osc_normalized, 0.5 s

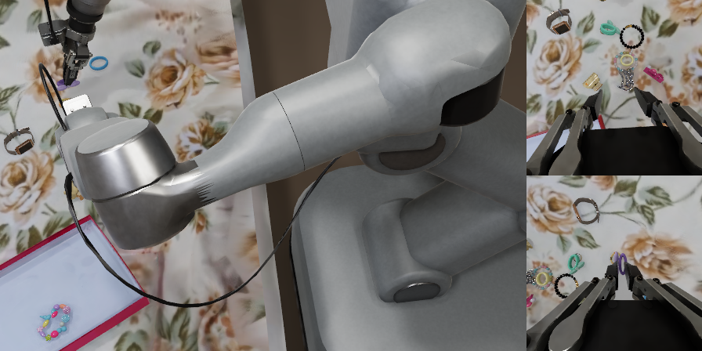R 551 -334 59, 38 11 -92, 28 -96 0, 15. L 470 -79 58, 11 -38 -92, -96 -29 0, 55. Camera 251 707 1146, -6 -57 -82, -99 10 0

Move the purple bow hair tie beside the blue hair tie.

[0.094, -0.369, -0.006, -0.001, 0.005, -0.085, 0.84, -0.064, -0.207, -0.011, 0.013, -0.001, -0.167, -0.09]
